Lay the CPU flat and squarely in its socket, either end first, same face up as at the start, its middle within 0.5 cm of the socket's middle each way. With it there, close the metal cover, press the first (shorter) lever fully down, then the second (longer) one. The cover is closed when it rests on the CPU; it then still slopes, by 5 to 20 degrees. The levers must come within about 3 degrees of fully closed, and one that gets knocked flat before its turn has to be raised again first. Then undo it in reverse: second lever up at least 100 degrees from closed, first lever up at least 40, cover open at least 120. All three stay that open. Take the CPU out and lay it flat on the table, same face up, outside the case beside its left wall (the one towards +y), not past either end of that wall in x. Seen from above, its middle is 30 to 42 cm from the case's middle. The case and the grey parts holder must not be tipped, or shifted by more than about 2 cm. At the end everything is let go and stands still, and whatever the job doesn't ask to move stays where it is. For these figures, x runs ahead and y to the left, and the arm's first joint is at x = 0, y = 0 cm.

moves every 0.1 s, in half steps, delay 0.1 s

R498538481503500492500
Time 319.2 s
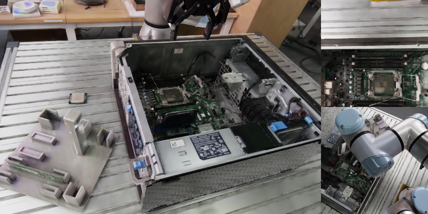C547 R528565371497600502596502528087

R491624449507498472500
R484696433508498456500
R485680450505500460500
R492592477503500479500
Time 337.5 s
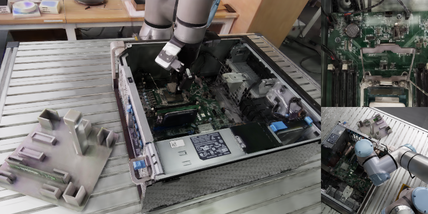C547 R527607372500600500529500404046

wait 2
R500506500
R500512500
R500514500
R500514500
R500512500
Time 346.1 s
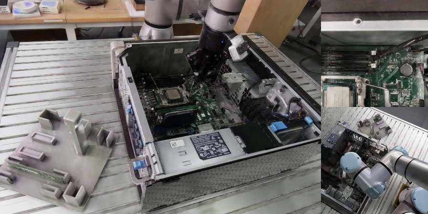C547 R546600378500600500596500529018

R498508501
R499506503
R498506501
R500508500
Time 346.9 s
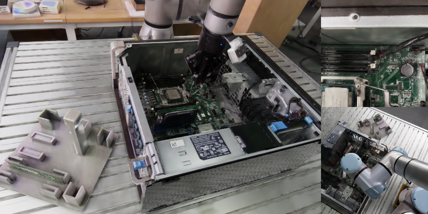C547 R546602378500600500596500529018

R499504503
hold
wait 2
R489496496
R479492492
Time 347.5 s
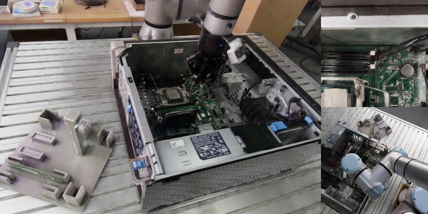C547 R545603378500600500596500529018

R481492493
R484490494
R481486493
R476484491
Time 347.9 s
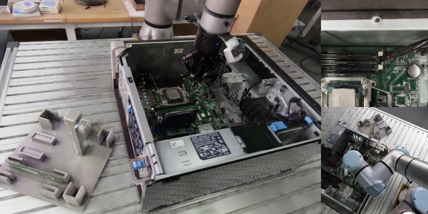C547 R542601377500600501596500529018

R476484491
R478488491
R476490491
R476496491
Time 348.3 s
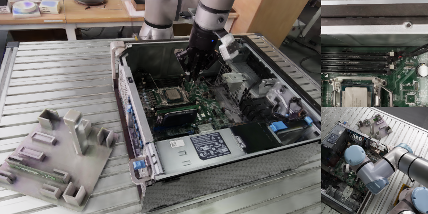C547 R538599376500600501596500529018

R476498491
R476500491
R476502491
R476506491
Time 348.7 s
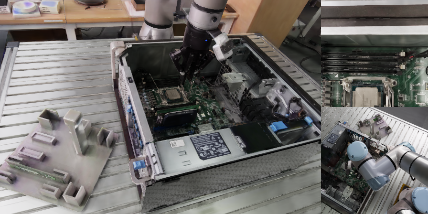C547 R534599374500600500596500529018

R479510492
R477514493
R477516493
R475518494
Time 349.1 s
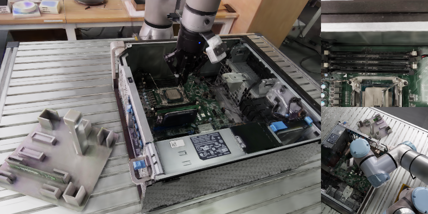C547 R529601373500600500596500529018

R477520493
R485514496
R485516496
R485520496
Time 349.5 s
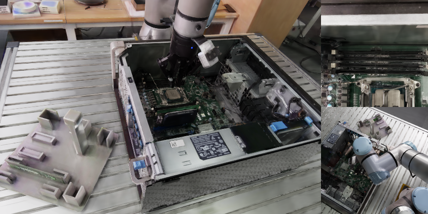C547 R526603372500600500596500529018

R485516496
R490516498
R490518498
R490520498
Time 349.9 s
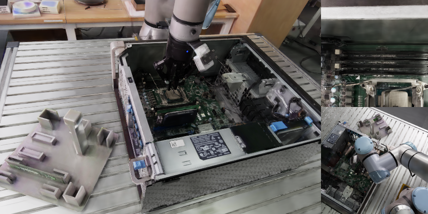C547 R523607371500600500596500529018

R493520499
R493520499
R493520499
R496514500
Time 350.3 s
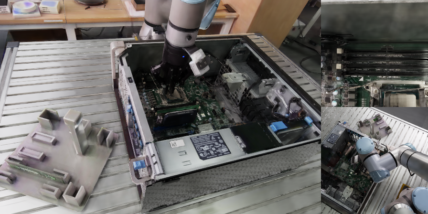C547 R522610371500600500596500529018

R496506500
R493500499
R492488497
R495476498
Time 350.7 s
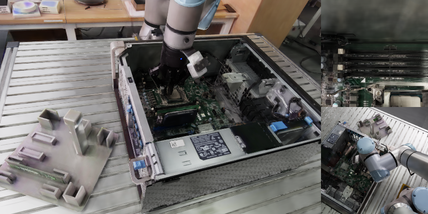C547 R521611371500600501596500529018

R494468496
R491468495
R491474495
R494486496
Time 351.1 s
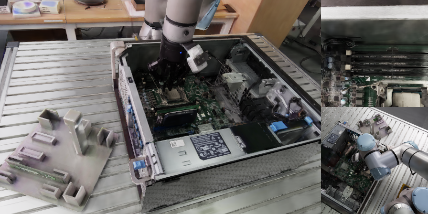C547 R519606370500600501596500529018

R497496499
hold
hold
hold
R488494497500500504482
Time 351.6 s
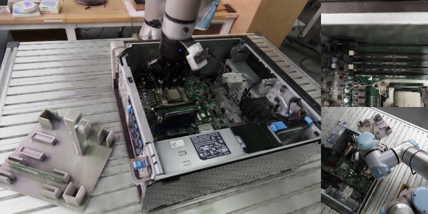C547 R519605370500600501596500529018

R479490497500500509482
R470486497500500513483
R470486497500500513500
R479490497500500509500
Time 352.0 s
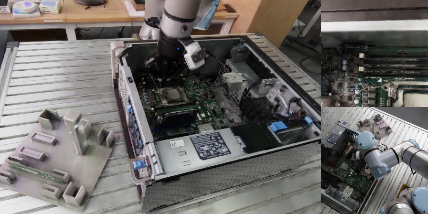C547 R515603370494600501595505529000

R480490496500500509500
R477488498501500511500
R469484495501500515500
R470486497501500515500
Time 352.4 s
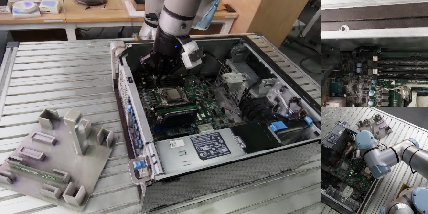C547 R510601369486599501595513529000

R481490498500500509500
R481496502502500508500
R477496507504500509500
R468496511508500512500
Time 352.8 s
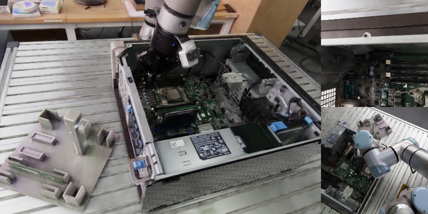C547 R506599369480598502594519530000

R471496509507500510500
R479500516504500505500
R484502523
R487502528
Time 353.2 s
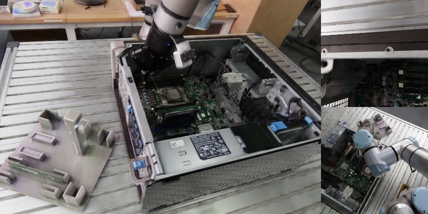C547 R501599372476597505593522530000

R505500520
R520498515
R531498510
R529494511502500495500
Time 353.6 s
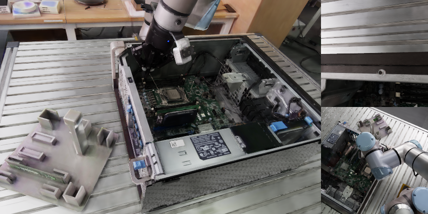C547 R502599375476597505593522530000

R531492510502502490500
R520492506501502493500
R520494506503502492500
R523494507504500489500
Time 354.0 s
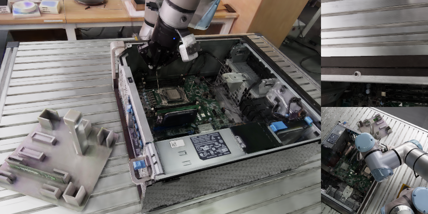C547 R507598377480598507594517529000

R520494506502500490500
R520496506501500493500
R525498506503500492500
R522498505503500492500
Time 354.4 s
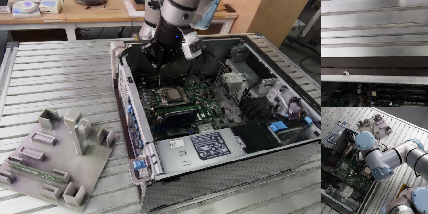C547 R512597378486599509595511530000

R522500505502500490500
R524502509502500490500
R520502506503500492500
R520504506503502492500
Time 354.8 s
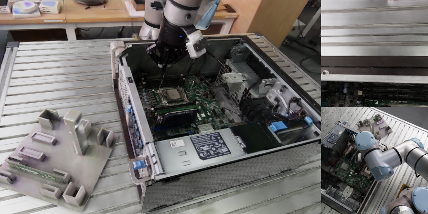C547 R515597379492599510595505530000

R525506506502502490500
R520506506503500492500
R519508507
R521512508
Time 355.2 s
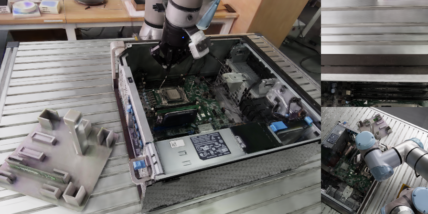C547 R519598380496599512596500530000

R519510507
R519512507
R519516509
R519514507
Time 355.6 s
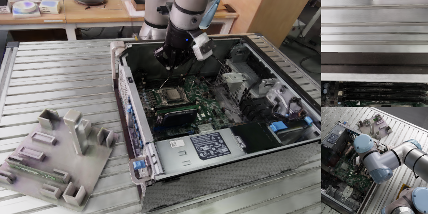C547 R522600381496599512596500530000

R516516506
R515516504
R514516507
R511516506
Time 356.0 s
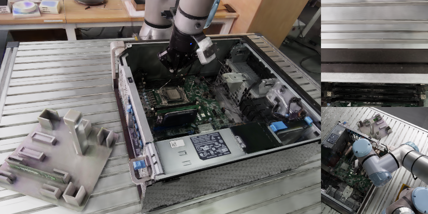C547 R525603382496599512596500530000

R511518506
R512520507
R510512506
R507510506
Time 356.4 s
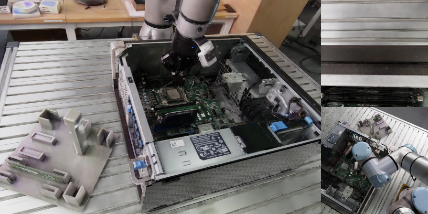C547 R527606383496599512596500530000

R506512504
R507516506
R507514506
R506508504
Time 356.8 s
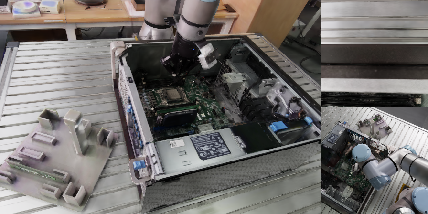C547 R528608384496599512596500530000

R505508502
R504510503
R504512505
R504510505
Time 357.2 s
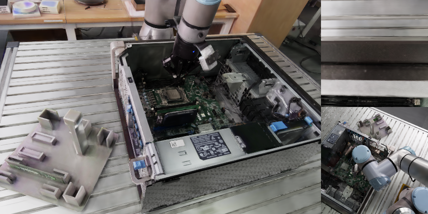C547 R528609384496599512596500530000

R504508505
R504508503
R504506503
R503506501
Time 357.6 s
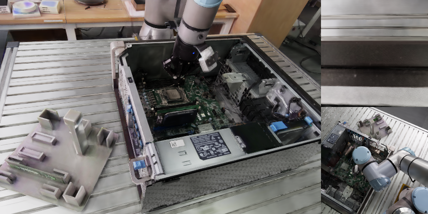C547 R529611384496599512596500530000

R503506501
R503506501
R504506503
R502506504
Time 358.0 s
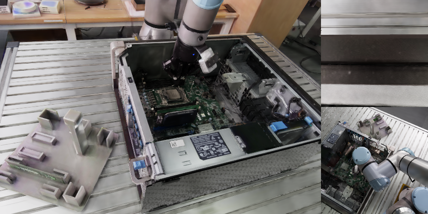C547 R529611384496599512596500530000

R502508504
R503506501
R503506501
R503506501
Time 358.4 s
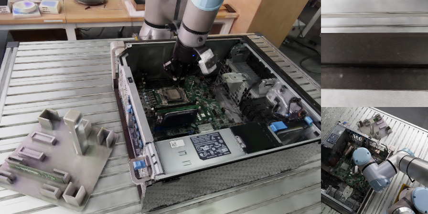C547 R529612384496599512596500530000

R501506502
R501506502
R501504502
hold
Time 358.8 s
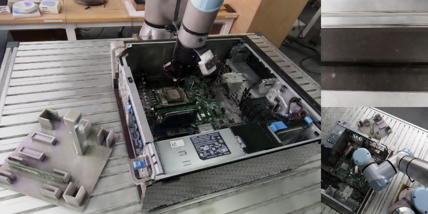C547 R529613384496599512596500530000

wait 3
R504490498
R505478497
R505478497
R509482496498514501500
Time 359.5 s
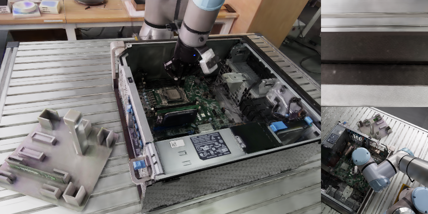C547 R530611384496599512596500530000

R513484494496528502500
R515480491495536504500
R515480491497536504500
R515480491497536504500
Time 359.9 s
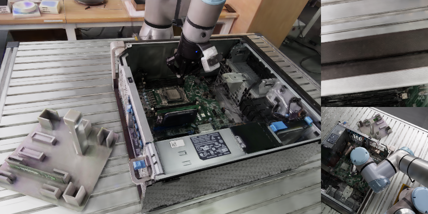C547 R532608384497599511599502513000

R516480492496536502500
R515482491495536503500
R516482486496538502500
R515480484496540502500
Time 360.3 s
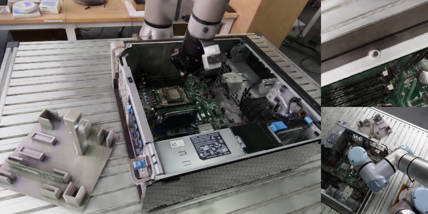C547 R535605382498600509599503490000

R515480484496540502500
R516482486496540502500
R515482484496540502500
R516480486496540502500
